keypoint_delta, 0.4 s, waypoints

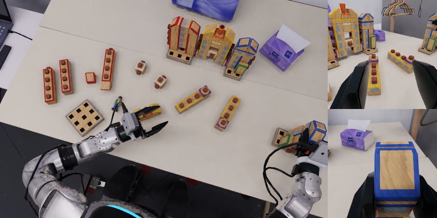R 426 710 139, 39 26 88, 92 0 -40, 31. L -10 716 195, 90 -4 43, 43 -4 -90, 49. Camera 857, 0 96 29, 100 0 0

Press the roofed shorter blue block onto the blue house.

R499495500528499488470500513 L500500500502500496498500504
